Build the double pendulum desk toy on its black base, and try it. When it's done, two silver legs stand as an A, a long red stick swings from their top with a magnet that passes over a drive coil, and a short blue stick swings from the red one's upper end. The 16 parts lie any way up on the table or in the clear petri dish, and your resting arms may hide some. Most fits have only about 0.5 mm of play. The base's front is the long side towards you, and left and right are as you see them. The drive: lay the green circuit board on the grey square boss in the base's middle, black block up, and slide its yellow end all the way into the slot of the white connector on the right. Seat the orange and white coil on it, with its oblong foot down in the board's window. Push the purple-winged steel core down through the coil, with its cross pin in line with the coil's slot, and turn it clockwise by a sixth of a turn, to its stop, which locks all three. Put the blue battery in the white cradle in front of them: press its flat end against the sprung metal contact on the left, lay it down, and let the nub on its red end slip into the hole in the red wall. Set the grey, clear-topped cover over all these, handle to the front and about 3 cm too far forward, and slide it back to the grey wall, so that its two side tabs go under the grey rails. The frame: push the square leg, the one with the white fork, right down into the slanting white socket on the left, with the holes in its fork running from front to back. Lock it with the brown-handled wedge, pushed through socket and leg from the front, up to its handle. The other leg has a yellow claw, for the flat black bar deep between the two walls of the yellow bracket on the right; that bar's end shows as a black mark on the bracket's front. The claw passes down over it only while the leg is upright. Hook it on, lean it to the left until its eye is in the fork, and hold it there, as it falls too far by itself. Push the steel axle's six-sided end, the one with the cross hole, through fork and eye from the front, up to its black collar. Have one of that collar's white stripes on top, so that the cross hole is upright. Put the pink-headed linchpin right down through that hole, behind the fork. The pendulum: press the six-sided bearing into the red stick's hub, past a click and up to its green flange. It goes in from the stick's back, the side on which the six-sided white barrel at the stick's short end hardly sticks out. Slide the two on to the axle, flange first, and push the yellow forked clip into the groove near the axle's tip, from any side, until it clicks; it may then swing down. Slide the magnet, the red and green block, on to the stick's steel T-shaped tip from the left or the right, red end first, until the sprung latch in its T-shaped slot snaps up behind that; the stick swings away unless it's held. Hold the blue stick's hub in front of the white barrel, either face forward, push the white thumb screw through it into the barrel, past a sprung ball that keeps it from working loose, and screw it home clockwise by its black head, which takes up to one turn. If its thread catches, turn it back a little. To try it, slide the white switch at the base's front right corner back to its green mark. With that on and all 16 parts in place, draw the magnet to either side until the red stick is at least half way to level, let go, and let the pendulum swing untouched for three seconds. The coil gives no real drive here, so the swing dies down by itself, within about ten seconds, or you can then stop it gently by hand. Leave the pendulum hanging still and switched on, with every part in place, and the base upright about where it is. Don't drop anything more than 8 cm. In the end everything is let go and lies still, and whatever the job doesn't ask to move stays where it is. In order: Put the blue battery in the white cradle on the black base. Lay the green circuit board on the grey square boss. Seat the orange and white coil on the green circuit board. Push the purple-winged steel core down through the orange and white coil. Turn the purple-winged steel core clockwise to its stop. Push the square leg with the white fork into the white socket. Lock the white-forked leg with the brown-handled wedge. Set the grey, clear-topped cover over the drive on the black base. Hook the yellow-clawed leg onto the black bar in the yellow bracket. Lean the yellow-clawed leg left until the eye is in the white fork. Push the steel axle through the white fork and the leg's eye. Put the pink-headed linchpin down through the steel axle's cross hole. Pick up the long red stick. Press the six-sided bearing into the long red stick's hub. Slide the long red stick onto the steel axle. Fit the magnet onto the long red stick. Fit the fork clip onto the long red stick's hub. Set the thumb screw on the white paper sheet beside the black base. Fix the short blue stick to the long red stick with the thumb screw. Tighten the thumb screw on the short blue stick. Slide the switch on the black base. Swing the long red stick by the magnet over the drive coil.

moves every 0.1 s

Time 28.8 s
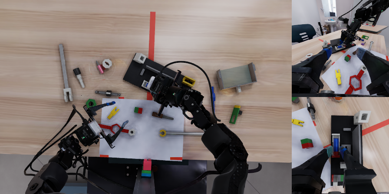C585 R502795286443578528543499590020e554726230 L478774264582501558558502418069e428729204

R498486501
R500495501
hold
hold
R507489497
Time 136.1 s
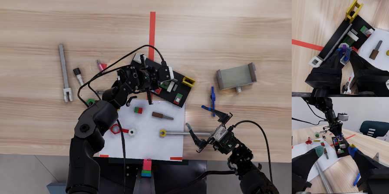C585 R535774262426503567567501574069e574725201 L508790291548587509518500402009e461719245

L499500501500503501491
hold
hold
hold
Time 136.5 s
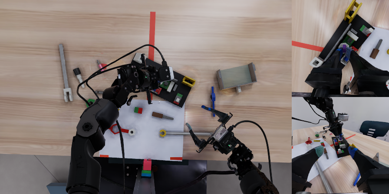C585 R535774262426503567567501574069e575725201 L508790291548587508516500401009e461718246

R496501504496503498476 L501499500500500499514
R492503509491505495476 L501499500500500499508
R487501511488507494487 L494489500500500500505
R485500513487508494500 L487478499
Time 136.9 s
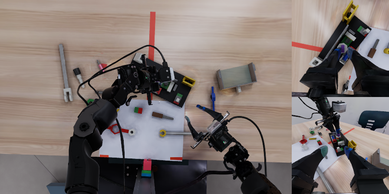C585 R532777266433520571573505568046e577723199 L508788290548587507515499401017e457718246

R482499513486507494500 L481477496503497494540
R483499514486508493500 L481481491506495488540
R484499514486508493500 L482491482505494485538
R483500513486508493500 L485496480505494484520
